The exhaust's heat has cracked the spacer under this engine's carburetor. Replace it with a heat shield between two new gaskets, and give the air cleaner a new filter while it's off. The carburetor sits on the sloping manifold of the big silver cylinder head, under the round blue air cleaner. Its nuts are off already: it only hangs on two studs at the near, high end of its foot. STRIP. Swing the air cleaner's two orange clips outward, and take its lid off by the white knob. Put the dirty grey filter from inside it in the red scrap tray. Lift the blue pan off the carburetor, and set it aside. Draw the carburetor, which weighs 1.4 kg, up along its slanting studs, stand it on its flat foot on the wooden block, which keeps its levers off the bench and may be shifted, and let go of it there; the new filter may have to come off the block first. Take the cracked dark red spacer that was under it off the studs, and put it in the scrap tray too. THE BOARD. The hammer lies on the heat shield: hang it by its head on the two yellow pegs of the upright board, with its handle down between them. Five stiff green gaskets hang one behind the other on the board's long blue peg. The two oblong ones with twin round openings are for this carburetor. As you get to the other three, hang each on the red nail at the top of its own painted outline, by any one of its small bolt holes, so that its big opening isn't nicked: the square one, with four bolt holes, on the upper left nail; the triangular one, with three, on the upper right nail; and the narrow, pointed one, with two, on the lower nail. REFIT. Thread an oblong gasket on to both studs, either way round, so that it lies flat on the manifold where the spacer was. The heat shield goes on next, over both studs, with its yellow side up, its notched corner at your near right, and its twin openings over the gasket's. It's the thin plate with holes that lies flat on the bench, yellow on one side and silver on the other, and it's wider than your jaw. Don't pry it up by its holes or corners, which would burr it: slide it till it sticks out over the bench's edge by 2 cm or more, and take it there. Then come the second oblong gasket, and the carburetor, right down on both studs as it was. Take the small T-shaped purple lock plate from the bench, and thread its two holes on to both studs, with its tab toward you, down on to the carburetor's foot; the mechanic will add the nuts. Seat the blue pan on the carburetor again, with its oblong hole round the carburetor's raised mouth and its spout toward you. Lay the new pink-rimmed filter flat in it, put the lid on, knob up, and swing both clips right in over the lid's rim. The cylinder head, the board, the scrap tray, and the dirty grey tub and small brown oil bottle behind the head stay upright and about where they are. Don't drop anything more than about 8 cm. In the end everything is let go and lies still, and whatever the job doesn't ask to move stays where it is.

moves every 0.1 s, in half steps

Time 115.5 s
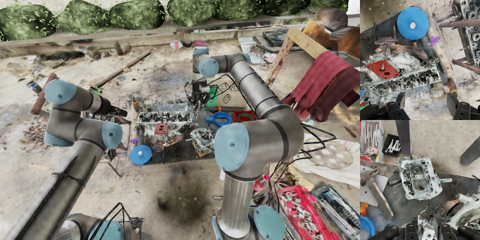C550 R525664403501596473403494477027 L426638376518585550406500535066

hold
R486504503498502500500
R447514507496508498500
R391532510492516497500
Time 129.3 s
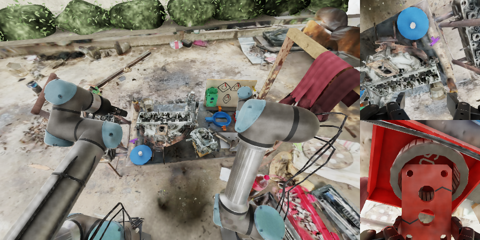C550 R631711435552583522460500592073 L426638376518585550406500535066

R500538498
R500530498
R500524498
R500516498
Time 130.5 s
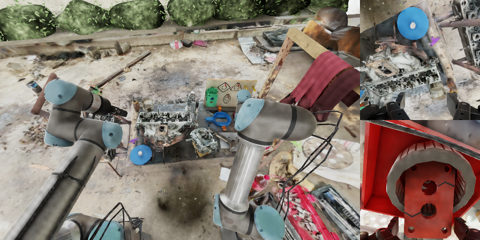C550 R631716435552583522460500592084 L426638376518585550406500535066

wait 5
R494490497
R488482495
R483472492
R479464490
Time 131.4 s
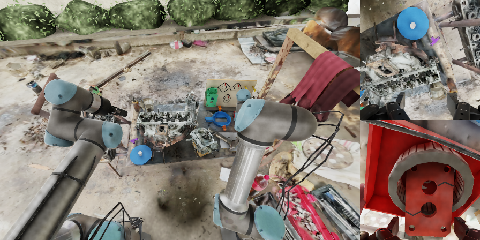C550 R630714435552583522460500592084 L426638376518585550406500535066

R477464490
R477460488
R477460486
R477460486
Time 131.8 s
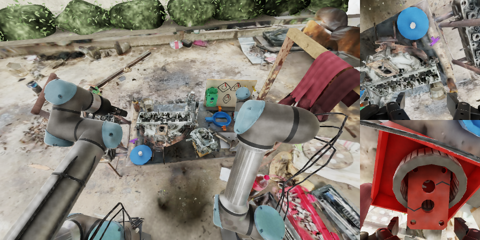C550 R627710434552583522460500592084 L426638376518585550406500535066

R477462484
R479462484
R483470488
R489480491
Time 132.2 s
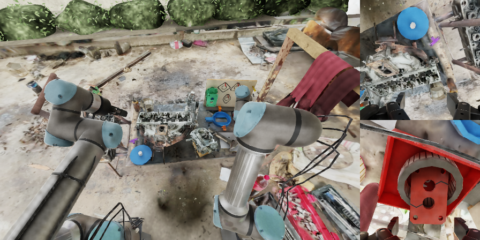C550 R625706432552583522460500592084 L426638376518585550406500535066

R492488495
R496494498
R498496500
hold
R498496498500498502500
R496490496500492504500
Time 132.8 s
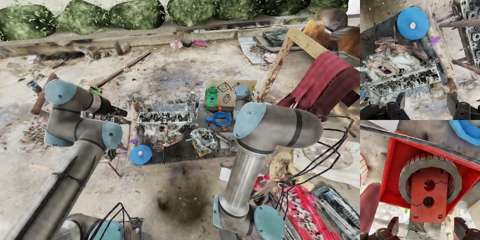C550 R624704431551583522460500592084 L426638376518585550406500535066

R493480489501482506500
R490468483501472510500
R484454478503458512500
R479440472505446513500
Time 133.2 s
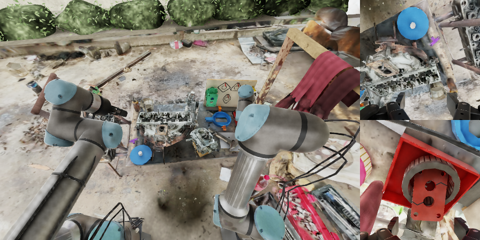C550 R623701429546585527451498587084 L426638376518585550406500535066

R469428467509434511500
R461414462513426509500
R452404457518418504500
R444396454522412498500
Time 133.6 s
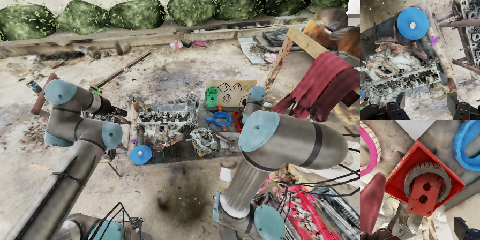C550 R618691425531585543428492569084 L426638376518585550406500535066

R437390450527410493500
R433386447531410487500
R429388445534414481500
R429392445534420477500
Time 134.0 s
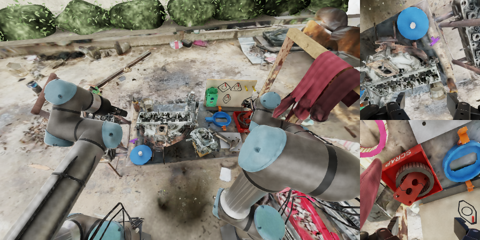C550 R610678419515578561407489536084 L426638376518585550406500535066

R431402447535428473500
R436414452531438473500
R448430461526450476500
R461450470520462482500
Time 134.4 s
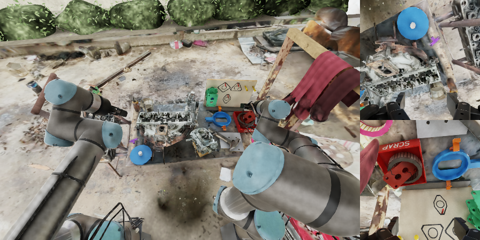C550 R602667413504568573400496509084 L426638376518585550406500535066

R476468482513476487500
R487482489509486493500
R494490495504492496500
R498496498
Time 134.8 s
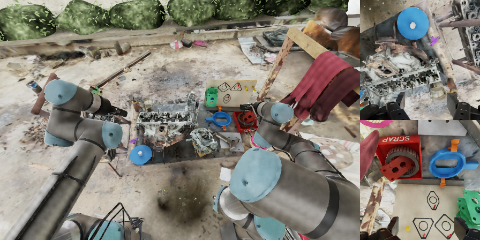C550 R600665411501565576400500501084 L426638376518585550406500535066

hold
hold
hold
hold
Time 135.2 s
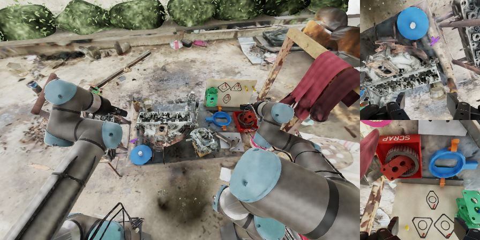C550 R600664411500564577400500500084 L426638376518585550406500535066

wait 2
L505498513
L522498544504498502500
L549496595509496507500
L589494655517492510500
L638496710525490512500
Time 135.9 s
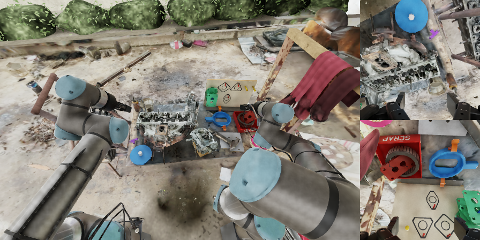C550 R600664411500564577400500500084 L431638386516584553406497533066

L623498679521490508500
L671504703527488509500
L634506650520492504500
L690514675528488503500
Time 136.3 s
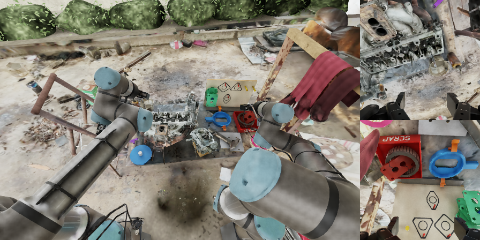C550 R600664411500564576400500500084 L448638409510578561405490528066

L652512631522492502500
L718524656530488499500
L674520615524490498500
L741536630531488495500
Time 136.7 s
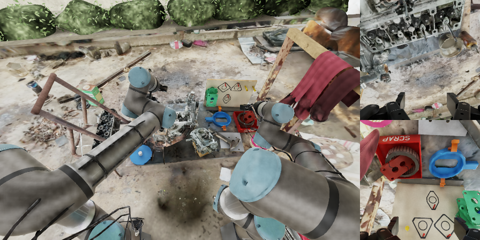C550 R600664411500564576400500500084 L470640426507571570404487523066

L692530595525490494500
L754548595531488491500
L698540567525492492500
L754558559531490487500
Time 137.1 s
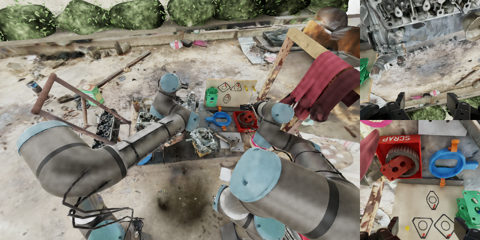C550 R600664411500564576400500500084 L497645438505563578402487517066

L695546539523492488500
L739562525530490483500
L761576505532490479500
L711564498526492482500
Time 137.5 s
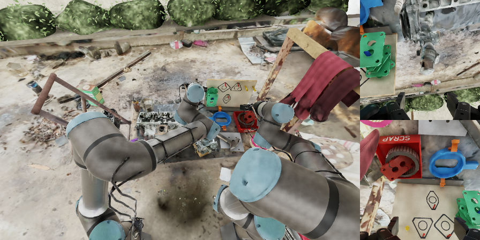C550 R600664411500564576400500500084 L524652442506553585401492512066

L713570482526492480500
L686566472522494482500
L652556470518494484500
L607540476511496489500
